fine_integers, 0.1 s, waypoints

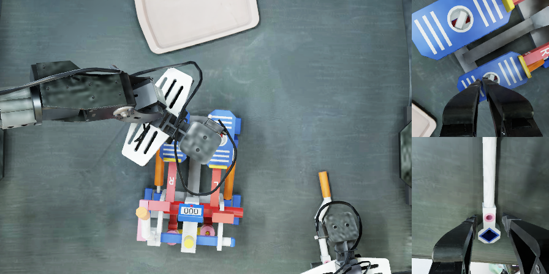R -210 -237 14, 1 0 -100, 16 -99 0, 30. L 47 45 96, -15 -29 -94, -87 49 -1, 0. Camera 3 6 871, 3 -2 -100, 0 -100 2
-21030,-23715,1420,31278,2539,218,3045,4740,4469,9637,14324,-24594,2605,0

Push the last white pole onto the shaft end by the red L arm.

-20995,-23683,1375,31253,2593,114,291,4734,5098,8408,14486,-24647,2198,0
